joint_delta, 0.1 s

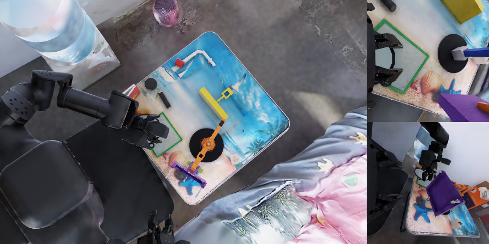R joints -36 -85 136 -115 -75 -46 14, 127 -247 149, 50 71 -49, 37 -69 -62, 59. L joints -12 29 -58 -105 26 58 0, 314 7 17, 27 -42 -87, -85 -53 0, 49. Camera 313 -153 1497, 7 9 -99, 78 -62 0

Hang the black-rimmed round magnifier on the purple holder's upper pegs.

R500500500500500500500501 L515524506478505496502501
